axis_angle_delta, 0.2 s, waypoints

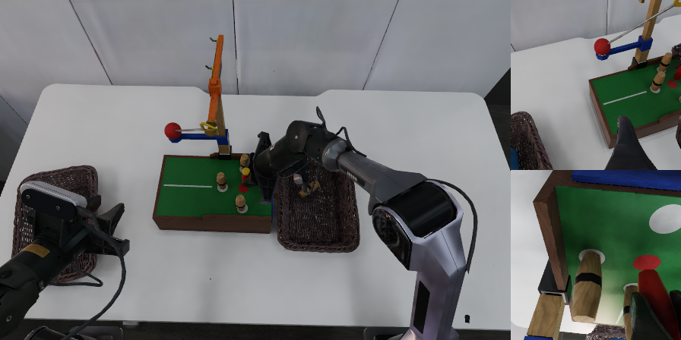R 369 -8 135, 7 50 -86, -100 -1 -9, 21. L 219 231 320, 80 -27 -53, -33 -94 -1, 37. Camera -20 -15 884, 48 -1 -88, -1 -100 1

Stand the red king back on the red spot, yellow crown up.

right position: -0.1 0.8 0.3; rotation: 0.38 0.86 -0.33 3.1; gripper: 0.0
left position: 0.0 0.0 0.0; rotation: 0.63 0.75 -0.19 0.1; gripper: 3.8
